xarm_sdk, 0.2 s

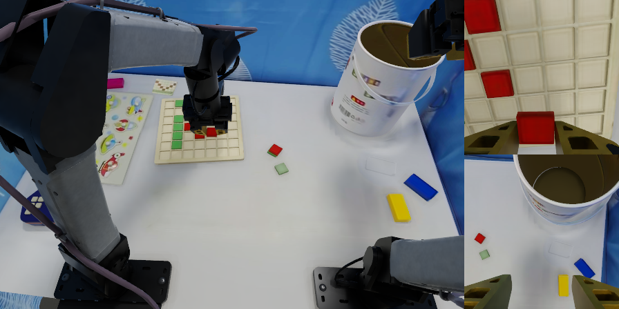R 274 -270 301, 45 1 -90, 0 -100 -1, 44. L 320 77 52, 9 -2 -100, 1 -100 2, 23. Camera -81 6 554, 55 3 -83, 4 -100 -1
right.set_servo_cartesian([273.6, -269.8, 301.0, -179.1, -26.4, -0.3])
right.set_gripper_position(394)
left.set_servo_cartesian([320.1, 76.7, 51.5, 178.7, -4.9, 0.9])
left.set_gripper_position(207)

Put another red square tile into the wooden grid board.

right.set_servo_cartesian([273.6, -269.7, 300.9, -179.0, -26.4, -0.4])
right.set_gripper_position(406)
left.set_servo_cartesian([311.5, 83.0, 32.6, 180.3, -3.5, 4.9])
left.set_gripper_position(173)
